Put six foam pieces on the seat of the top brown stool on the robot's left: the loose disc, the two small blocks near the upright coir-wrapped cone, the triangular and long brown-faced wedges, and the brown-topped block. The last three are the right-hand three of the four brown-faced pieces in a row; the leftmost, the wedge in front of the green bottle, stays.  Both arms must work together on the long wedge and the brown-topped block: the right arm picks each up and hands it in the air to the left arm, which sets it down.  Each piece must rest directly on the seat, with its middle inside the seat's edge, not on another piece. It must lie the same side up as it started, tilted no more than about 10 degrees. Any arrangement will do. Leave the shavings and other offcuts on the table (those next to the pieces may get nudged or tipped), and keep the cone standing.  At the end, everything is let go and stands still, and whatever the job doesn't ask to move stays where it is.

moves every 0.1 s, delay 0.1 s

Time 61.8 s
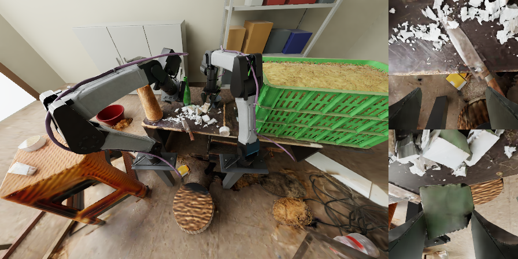C549 R517606389500600491589496454040 L476588374515574565597500477059

L558520484519521495500
L552522485517520495500
L539524497513514498500
L530527506509510501500
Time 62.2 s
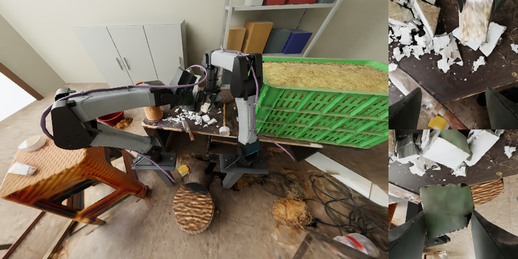C549 R517606389500600491589496454040 L497593370539557573589497455059

L520528514504506504500
L514528514501505505500
L507519507500504504500
L502512501500504503500
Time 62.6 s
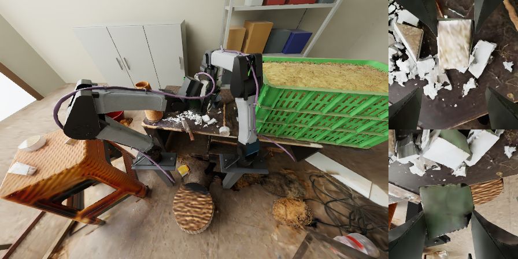C549 R517606389500600491589496454040 L507600376544551574586500449059

L500507496500504502500
L500505496500503501500
L500506496
L500506496
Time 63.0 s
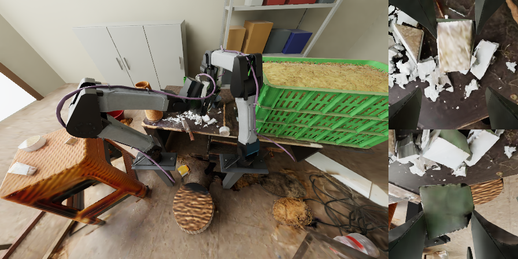C549 R517606389500600491589496454040 L507601376544551574585501448059

L500506496
L500505497
L500505497
L500504497
L500503497
L500503497
L501502497
L501502498
L501502498
L501502498
L501502497
L501502498
L500502498
L500502498
L500502498
L500502498
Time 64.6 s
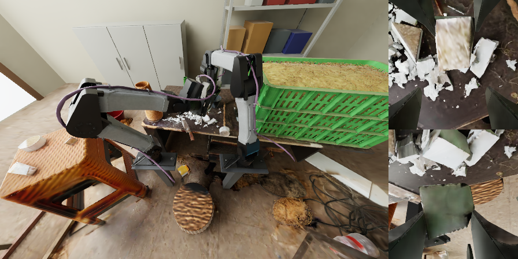C549 R517606389500600491589496454040 L507602376545552573585501447059

L500502498
hold
hold
hold
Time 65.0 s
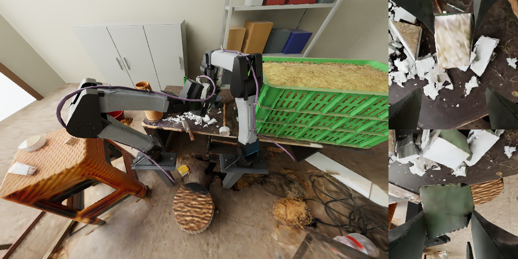C549 R517606389500600491589496454040 L507603376545552573585502447059

hold
L500498500
L503501504500498500500
L506503509500496500500
L508507514500495500500
L509508517500495500500
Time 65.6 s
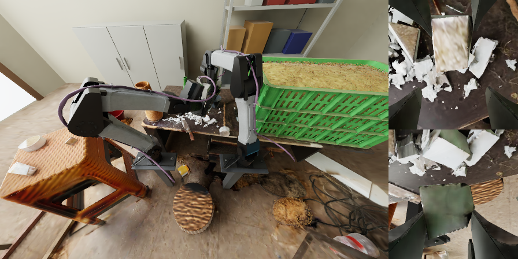C549 R517606389500600491589496454040 L508604376545552572584502446059

L506502516501495499500
L505500516501495499500
L505497515501496499500
L506497515501496499500
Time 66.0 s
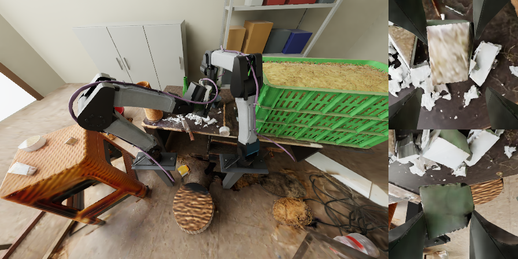C549 R517606389500600491589496454040 L510608379543553573585502448059

L507495515501497498500
L508493515502497497500
L509492515502498497500
L509491513502498498500
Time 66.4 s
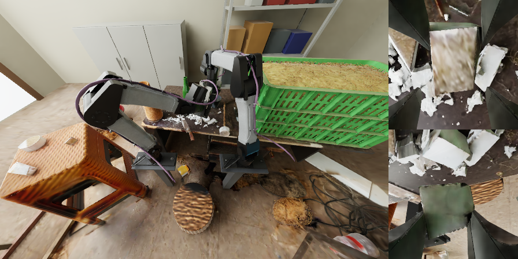C549 R517606389500600491589496454040 L510611381542554573586503449059

L508491511
L508489510502499498500
L507488509502499497500
L507487509502499497500
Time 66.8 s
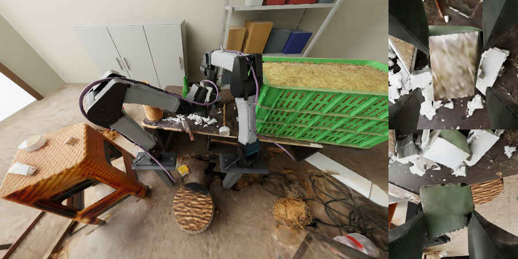C549 R517606389500600491589496454040 L511612382541554573586503450059

L507488508502499498500
L507488508
L507488508
L507488508
L506489508
L507488508
L504491506
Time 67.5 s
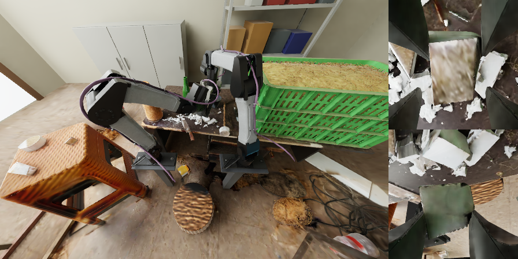C549 R517606389500600491589496454040 L512610383542553574586502450059

L503493505
L503494505
L503494505
L503494505
L503494505
L503494505
L502495504
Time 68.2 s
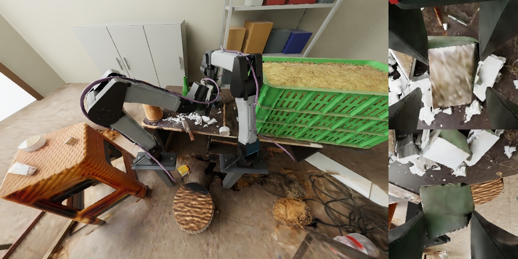C549 R517606389500600491589496454040 L512609384542552574586502450059

L500497503
L499499502
hold
hold
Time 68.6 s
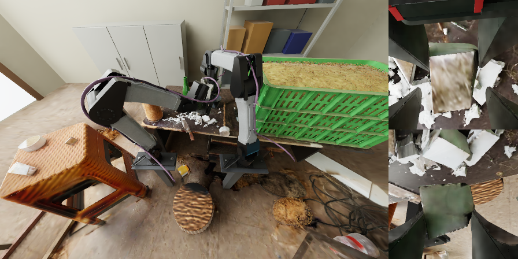C549 R517606389500600491589496454040 L513608384542552575587502450059

L499500500500499500495
L499500500500499500495
L499501500500499500492
L499501500500499500492
L499501500500499500492
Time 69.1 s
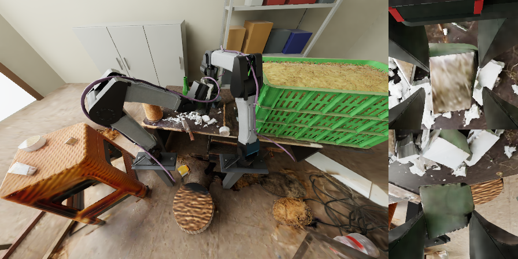C549 R517606389500600491589496454040 L513608384542552575587502450051

L499501500500499500492
L499501500500499500492
L499501500500499500492
L499501500499500500492
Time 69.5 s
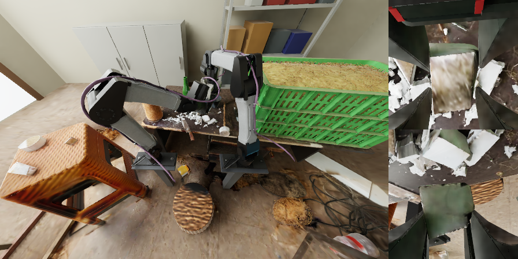C549 R517606389500600491589496454040 L513608384542552575587502450039

L500500500499500500492
L500500500500500500492
L500500500500500500492
L499501500500500500492
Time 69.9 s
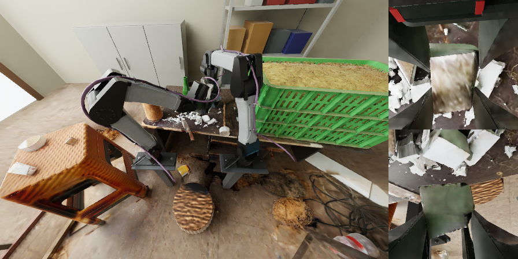C549 R517606389500600491589496454040 L513608384542552575587502450034

L500501500499500500495
L500501500499500500506
hold
hold
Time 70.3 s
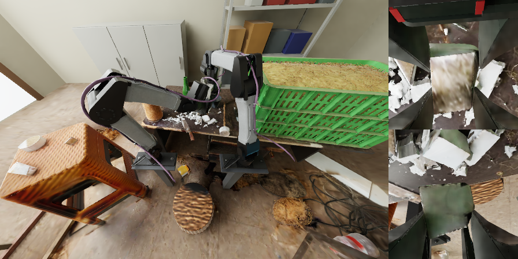C549 R517606389500600491589496454040 L513608384542552575587502450034

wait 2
R500500500500500500523
R500500500500500500523
R500500500500500500515
L501499499
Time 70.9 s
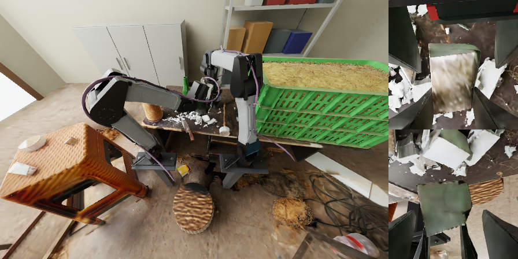C549 R517606389500600491589496454062 L513609385541552575587502451034

hold
L501499499
L496497488
L490495478
R504498507 L477486466501498499500
R507495514 L463484458501495500500
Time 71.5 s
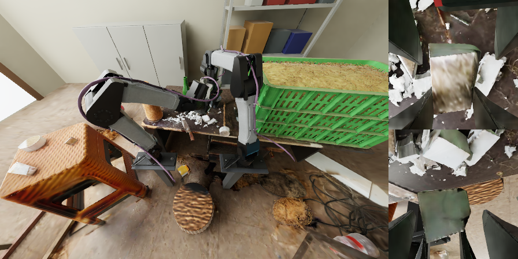C549 R517606389500600491589496454062 L511607382541553574587502450034

R521491528505498501500 L446477471501486501500
R536488539510497502500 L436468488502479501500
R555479535518493500500 L435458508503473500500
R568472528524490497500 L439443523505471498500
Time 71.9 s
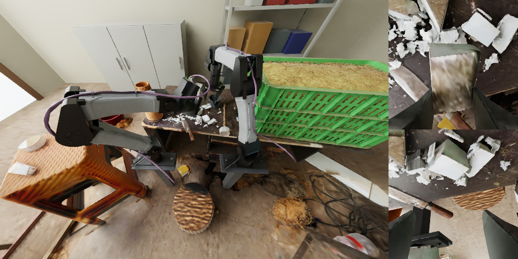C549 R523603398497600497589501453062 L493600371530557576591505460034

R570463496525487491500 L440436531505469497500
R570452468525486487500 L438439529504470499500
R557457453522488485500 L437444526503471500500
R549469451519490485500 L435450523502471501500
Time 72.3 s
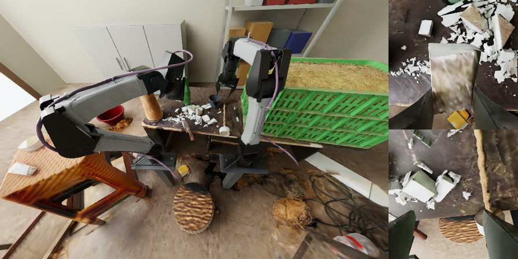C549 R542593398501597523592508462062 L473580380504556583600504492034

R537485459513493486500 L431456517501471502500
R529494468509495488500 L429458512500470502500
R520498482505497491500 L425464504499470502500
R514500490503499493500 L423470499499470501500
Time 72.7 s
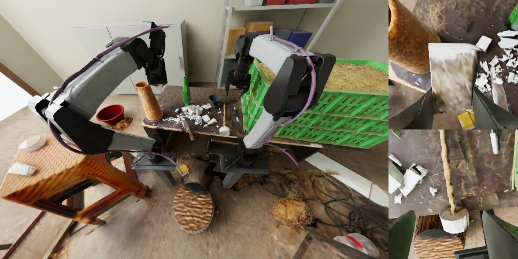C549 R552587385508592538595504470062 L449565385475557578596506526034

R511501496502500495500 L421482489497470500500
R509501497501501496500 L423492483496471499500
R508499497502501497500 L428505474495472498500
R507499497502501497500 L432513469494474498500
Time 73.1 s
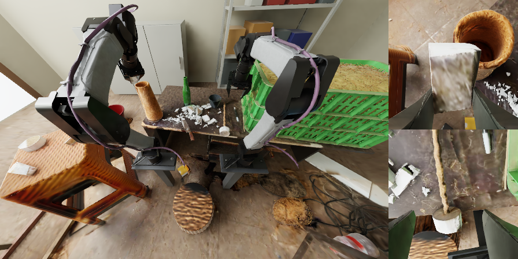C549 R553587384510592538596502471062 L420558381447560561578506562034

R507499497502501497500 L437519459494475497500
R507499497502501497500 L441525453494476496500
R507499497 L447530446494476496500
R507499497 L452529442495476496500
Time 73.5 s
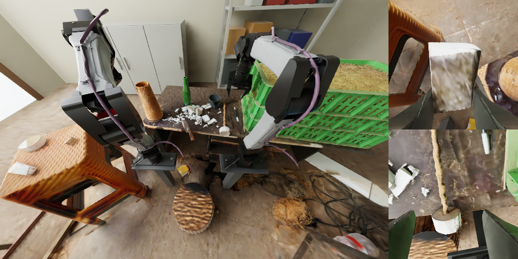C549 R553587384511592538596501471062 L396562367432564536551506586034

R506498498 L457528438497476497500
R504498499 L460528436498475497500
R503500500 L463532436499476497500
L463534437500476497500
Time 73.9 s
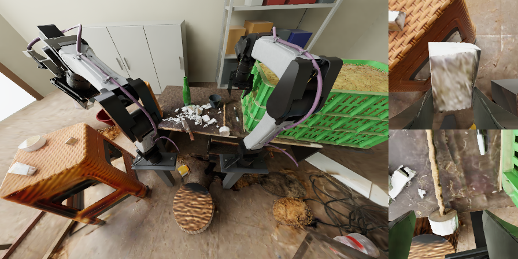C549 R554587384512591540596500471062 L379568345425565510518506598034

L466539437500477498500
L467543437501478498500
L472552437501479497500
L476556438502480497500
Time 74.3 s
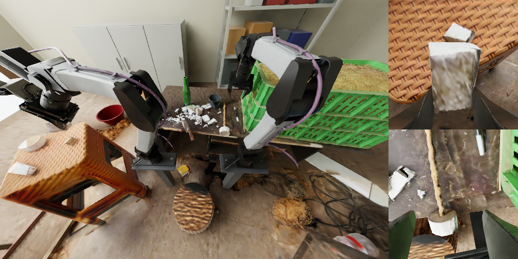C549 R555587384513591540596500470062 L365576321423563487485502599034

L487560450502485497500
L494562461501489496500
L502557479501495495500
L505550491500499495500
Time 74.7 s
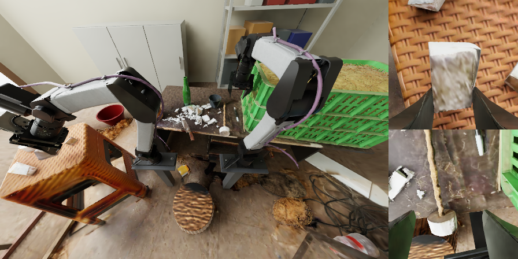C549 R555587384513591540596500470062 L358591303426562473465499594034

L507538499500501496500
L507532501500501496500
L507524501500501496500
L507519501499501496500
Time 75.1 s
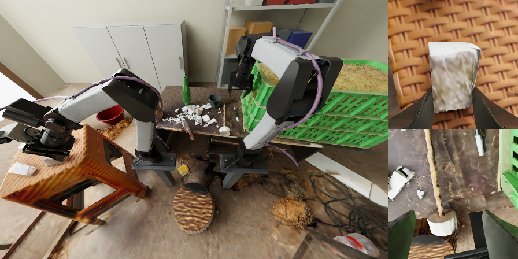C549 R555587384513591540596500470062 L358600302427562472464499593034

L506516501499501496500
L506516501499501496500
L506516501500501496500
L506516501500502496500
L506516501500502497500
L506516501499501497500
L506516501499501496500
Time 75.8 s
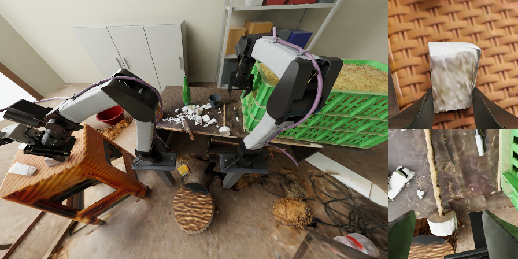C549 R555587384513591540596500470062 L358600302427562472464498593034

L507516501499501496500
L507516502499501496500
L507516502500502496500
L507516502500501496500
L507516502499501496500
L507516501499501496500
L507516501499501496500
L507516502500502496500
L507516502500501496500
L507516502499501496500
L507516501499501496500
L507516501499501496500
L507516502500502496500
L507516502500502496500
L507516502499501496500
L507516501499501496500
L507516501499501496533
L507516502500502496533
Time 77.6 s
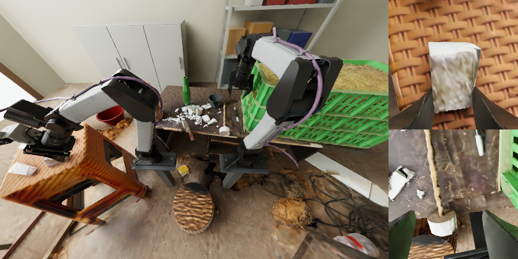C549 R555587384513591540596500470062 L357600302427562472464498593034

L507516502500501496520
L507516501499501496500
L507516501499501496500
L507516501499501496500
L504500502499502497500
L502484502499502498500
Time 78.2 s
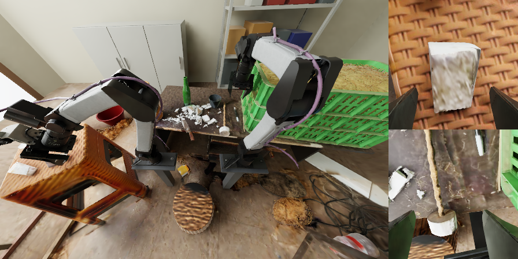C549 R555587384513591540596500470062 L358600302427563472464499593067

L500471501
L495460501499501503500
L498463502499502502500
L499465503
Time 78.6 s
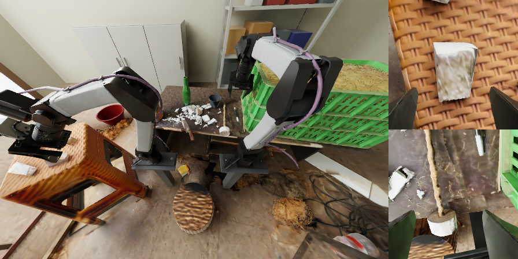C549 R555587384513591540596500470062 L359592302428564473464499593067

L501468509498506500500
L503470515497510499500
L510471527495518497495
L514468539494526496495
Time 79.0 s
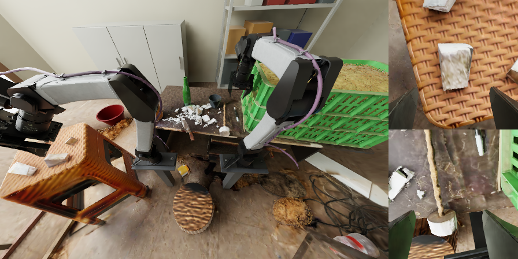C549 R555587384513591540596500470062 L360581303429565474467501594066

L520467549492533496492
L523465554492538498492
L526470557492541499494
L526475557492542500500
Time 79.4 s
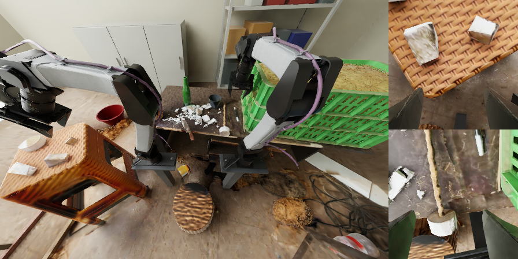C549 R555587384513591540596500470062 L366573316429570490494507600056

L527482556492542500500
L528487555492542500500
L530490554493542500500
L532491553494542501500
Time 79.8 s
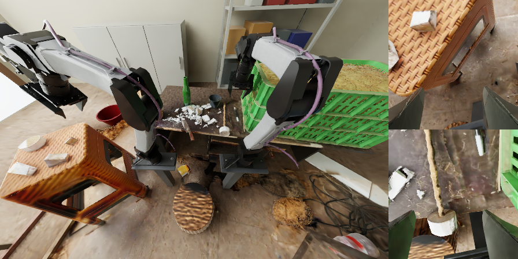C549 R555587384513591540596500470062 L376567336434573518541515590054

L534493551495543501500
L536494550495543501500
L538494548495543502500
L538495548495543502500
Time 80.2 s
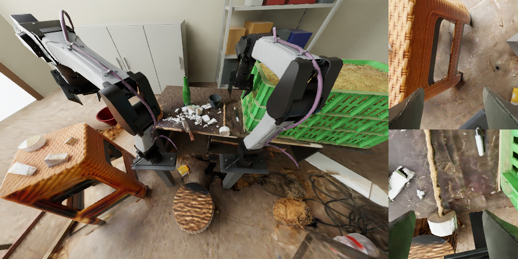C549 R555587384513591540596500470062 L387565351447575540575518564054

L540496546495542502500
L541496544496542502500
L543495542496542503500
L545494541497543503500
